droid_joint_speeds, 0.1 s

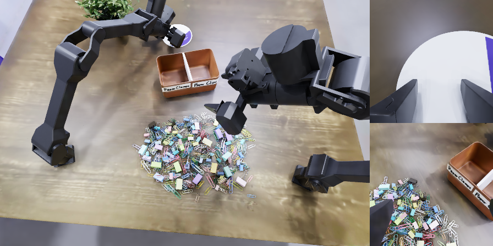R joints 0 70 74 -44 1 1, 136 -75 278, 30 70 -65, 92 -40 0, 86. L joints 41 145 112 -10 0 7, 576 100 18, 65 -34 -68, -53 -84 -9, 38. Camera -108 -23 678, 37 4 -93, 9 -100 0

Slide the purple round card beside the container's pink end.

[0.00, 0.00, 0.00, 0.00, 0.00, 0.00, 0.00, -0.06, 0.09, 0.13, 0.01, 0.10, 0.05, 0.55]
